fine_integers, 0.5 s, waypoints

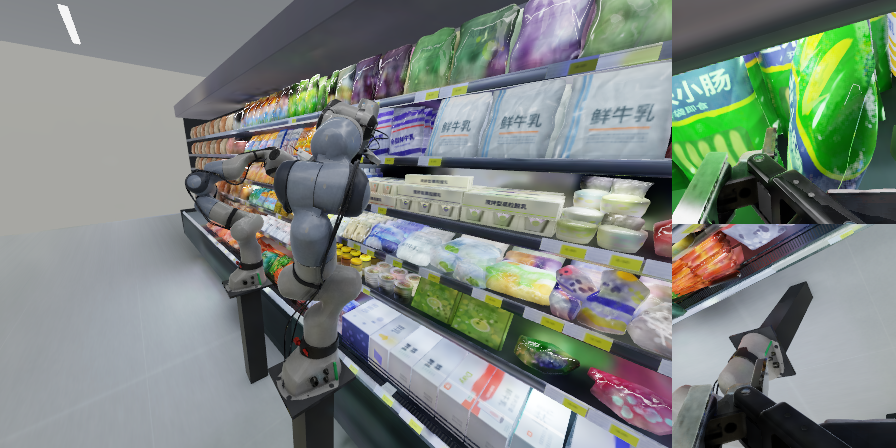R 270 -111 852, -10 36 -93, -39 -87 -29, 88. L 454 390 844, 88 21 -42, 9 -95 -28, 78. Camera -353 -946 993, 56 78 -27, 81 -58 0
27030,-11086,85170,-27416,5405,2375,8770,45441,39049,84378,-24232,1067,-14931,7809

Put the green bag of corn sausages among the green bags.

27028,-11099,85172,-27434,5383,2346,8789,44510,39465,82778,-21979,1033,-17977,7762
